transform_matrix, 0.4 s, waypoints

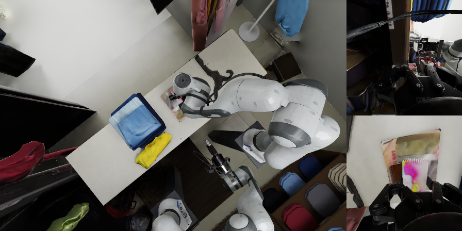R 520 -149 74, 0 0 -100, 14 99 0, 65. L 183 -105 8, 99 -12 0, 0 0 100, 38. Camera 385 9 1129, 6 -4 -100, -63 -78 0
right matrix: -0.990 0.141 0.003 0.520 0.141 0.990 0.004 -0.149 -0.003 0.004 -1.000 0.074; gripper: 0.065
left matrix: 0.122 -0.002 0.992 0.183 0.992 0.003 -0.122 -0.105 -0.002 1.000 0.002 0.008; gripper: 0.038

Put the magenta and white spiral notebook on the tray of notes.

right matrix: -0.999 0.041 0.002 0.524 0.041 0.999 -0.004 -0.093 -0.002 -0.004 -1.000 0.050; gripper: 0.026
left matrix: 0.122 -0.003 0.993 0.184 0.993 0.003 -0.122 -0.106 -0.003 1.000 0.003 0.009; gripper: 0.039
